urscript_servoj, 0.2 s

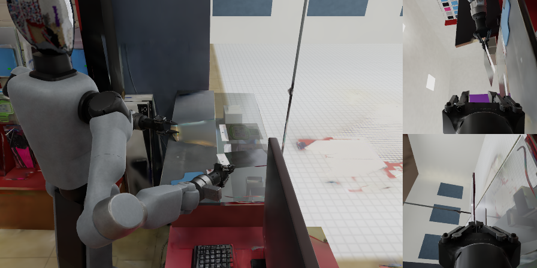R joints -132 50 56 121 128 11 -19, 358 -463 66, 98 -13 -11, -13 -16 -98, 2. L joints 22 -49 47 -88 49 -32 -28, 442 -124 100, 6 -99 8, 9 -8 -99, 40. Camera -588 -895 765, 75 46 -48, 53 -85 0
servoj([-2.3109, 0.8746, 0.9692, 2.1125, 2.2386, 0.1995, -0.3255]) # right
rq_move(249) # right
servoj([0.3832, -0.8492, 0.8145, -1.5296, 0.8636, -0.5500, -0.4838]) # left
rq_move(154) # left

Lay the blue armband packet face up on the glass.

servoj([-2.3334, 0.8891, 1.0036, 2.1367, 2.2520, 0.2831, -0.2166]) # right
rq_move(255) # right
servoj([0.3787, -0.8448, 0.8191, -1.5319, 0.8613, -0.5461, -0.4830]) # left
rq_move(152) # left
